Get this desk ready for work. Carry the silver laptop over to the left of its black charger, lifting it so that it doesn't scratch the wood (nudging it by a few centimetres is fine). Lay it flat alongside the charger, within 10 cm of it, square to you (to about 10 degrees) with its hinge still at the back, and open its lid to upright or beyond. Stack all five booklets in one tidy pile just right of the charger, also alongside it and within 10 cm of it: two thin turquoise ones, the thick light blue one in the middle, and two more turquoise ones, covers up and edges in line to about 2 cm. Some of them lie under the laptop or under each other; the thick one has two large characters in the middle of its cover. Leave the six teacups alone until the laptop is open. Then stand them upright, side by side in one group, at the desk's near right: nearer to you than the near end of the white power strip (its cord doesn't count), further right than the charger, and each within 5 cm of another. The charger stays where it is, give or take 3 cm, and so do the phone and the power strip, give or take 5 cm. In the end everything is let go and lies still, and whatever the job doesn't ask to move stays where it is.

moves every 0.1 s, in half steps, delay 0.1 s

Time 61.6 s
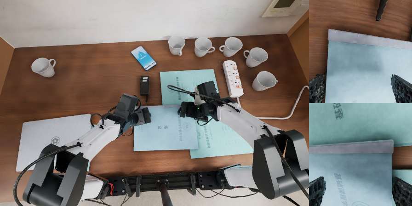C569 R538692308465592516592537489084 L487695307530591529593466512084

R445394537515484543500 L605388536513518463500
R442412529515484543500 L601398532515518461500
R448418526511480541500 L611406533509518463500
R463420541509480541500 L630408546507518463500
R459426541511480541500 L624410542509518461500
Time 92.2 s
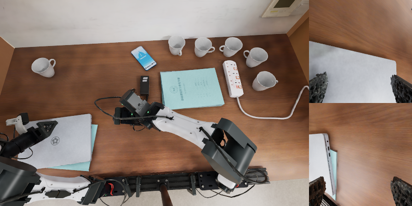C569 R463681298439578512579561507084 L384683295531567567582445517084

R439476495507508509500 L422472484519502511500
R437478495507508509500 L424474482519504513500
R429478496507508509500 L422472476519502511500
R417480491509508511500 L407478467519500511500
R433480493507508509500 L424478476517500513500
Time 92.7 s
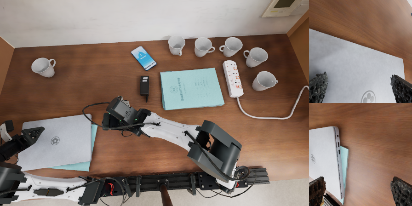C569 R450684293436576512577563508084 L370685288533564570579441517084

R435482495507510509500 L426480476517502515500
R434478499507510509500 L430478476517502513500
R432478497509508509500 L428480474517500513500
R439478495507508509500 L434482475515500513500
R450476502507508509500 L446482480513500513500
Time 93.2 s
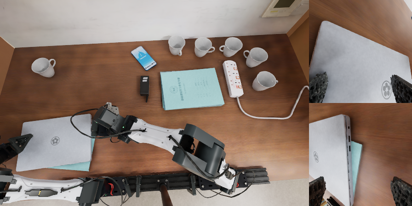C569 R440686288435575511576564508084 L359686282532561572579441514084

R456474508507510509500 L453484484511500511500
R461472509509508509500 L459484485509500509500
R462472507509508507500 L461486485509498509500
R464472507507508507500 L465484485509498509500
R466472507507508507500 L467480487509498509500
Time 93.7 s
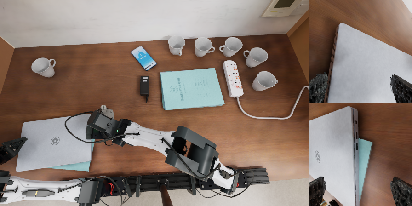C569 R434687286434574512575566508084 L354687280532559574579440513084

R469474509507508507500 L465478487509498509500
R471474508507508507500 L467478489507498509500
R473472508507506507500 L469478490507498509500
R477470510507506507500 L475478494507498509500
R479468512507506507500 L480478496507500509500
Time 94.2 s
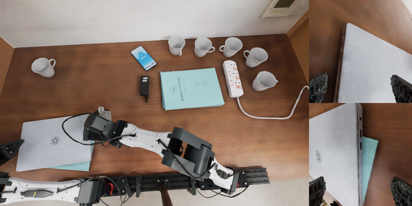C569 R432688285434574512575566508084 L352687278533559574579440513084

R481468512507506507500 L480478496507498509500
R481468512507506507500 L478480496507498509500
R481468512507508507500 L478480496507498509500
R485474511506506505500 L478482496507498509500
R493482507504504504500 L478484496507498509500
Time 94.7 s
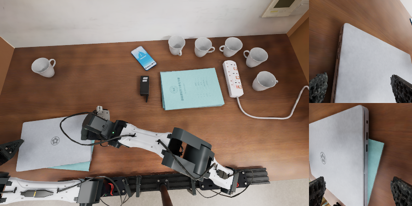C569 R430686286432572514574567508084 L353686278534558574578439511084

R496490506 L478488496505496510500
R500494504 L478490496503496510500
R500494502 L479492494503496510500
R500494500 L479494494501496510500
R500496500 L479494494501496510500
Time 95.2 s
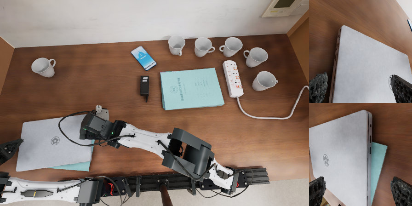C569 R430685287432572516573568508084 L353685279534557575578439511084

R500496500 L479494494501496510500
R500496500 L479494494501496510500
R500496500 L479494494501496510500
R500496500 L479494494501496510500
L479494494501496510500
L479494494501496510500
L479494494501496510500
L479494494501496510500
L479494494501496510500
L479494494501496510500
L479494494501496510500
L479494494501496510500
L479494494501496510500
R496512498500500500460 L479510490500496526462
R490526499500500500460 L481524485497498540462
R492526499500500500479 L489514483497498532483
R496542498 L507502481495498516500
R498556496498500494500 L517498485495498508500
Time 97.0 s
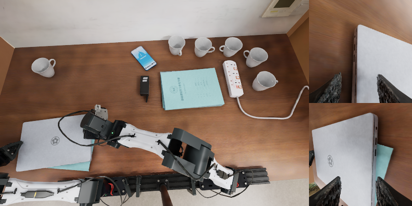C569 R428683287429569517571570509042 L347692277521561576589455511046

R502566494497500492500 L523504492495500506500
R504566494497500490500 L532502499494502502500
R505562494497500490500 L534500503494504498500
R507560493497500490500 L532498503494502496500
R505560494497500492500 L532502503494504496500
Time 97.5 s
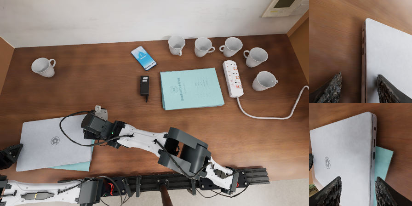C569 R427688288429569517571570509042 L347695276516562577591461513046

R507562491497500492500 L532508503494504495500
R509562491497500490500 L532512503494504495500
R513562489495500488500 L534510503493504493500
R515560489495500488500 L536510503493504493500
R515554489495500488500 L536512503491504493500
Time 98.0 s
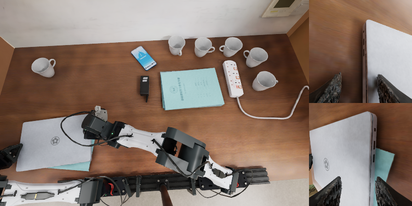C569 R426689288429568517570571509042 L346695276515562577592462512046

R515554489495500488500 L536510501491504493500
R513552489495500488500 L536510501491504493500
R513552489495500488500 L532510501491504493500
R513546491497500490500 L522510500492502495500
R511532493498500494500 L514510499494502496500
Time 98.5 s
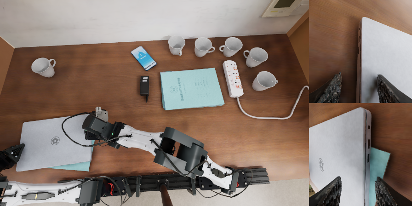C569 R427693287431570516572569508042 L349695276516562577591460513046

R508516495 L508508501494502496500
R504506500 L506506502
L506508502
L504508502
L504508502
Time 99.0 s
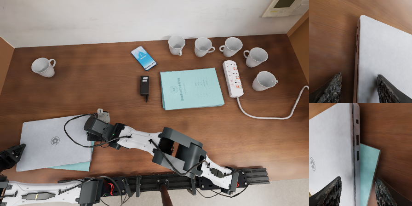C569 R428695287432571516573568508042 L350695276517563576591460513046

L504506502
R500502500 L506506502498502496509
L508506501497502492509
R498504500 L508502503499502490500
R498506500 L508502503501500490500
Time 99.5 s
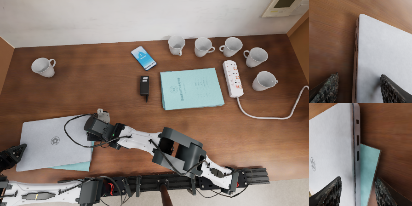C569 R428695287432571516573568508042 L351695275519563575590458513055

R498506500 L502504504501500492500
R498506500 L500504504502500494500
R498506500 L496504504
R498506500 L496506504
R498506500 L494504504
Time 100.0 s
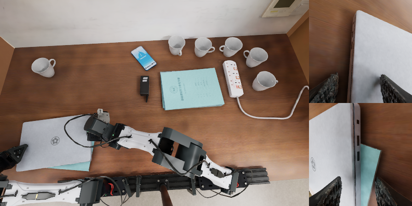C569 R428695287431571516572568508042 L352695275520564574589457513055

R500506500 L496504504504498496500
R500504500 L494504504506498496500
R500504500 L496504504
R500504500 L496504504
R500504500 L498506502
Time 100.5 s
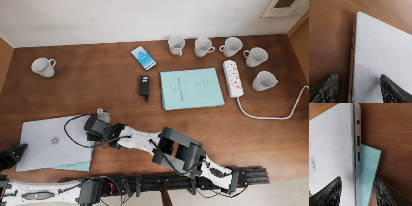C569 R428695287431571516572569508042 L351695275521563575589456513055

R500504500 L500506502
R500504500 L500506500
L502506498
L502506498
L502506498
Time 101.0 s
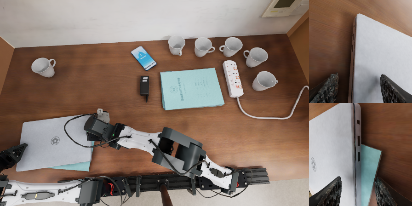C569 R428695287431571516572569508042 L351695276521562576588455512055

R498502500 L510504499500500494500
R496502498 L520502500499500490500
R490496495 L530502504501500486500
R483492493500498502500 L541502505500500480500
R472480482499494508500 L551502508500502474500
R460468473499490514500 L557506511498502472500
R451458468497488516500 L557506513498504474500
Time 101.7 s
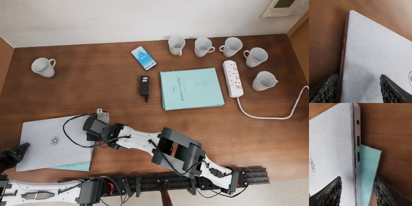C569 R427695287433572517574567507042 L354694276525560576585449512055

R445452462498486520500 L565508515498504470500
R443450460498486522500 L567508515498504470500
R440444457498484524500 L572506516498504470500
R438440453496482524500 L574506516496504470500
R438438449496480524500 L572504516494506472500
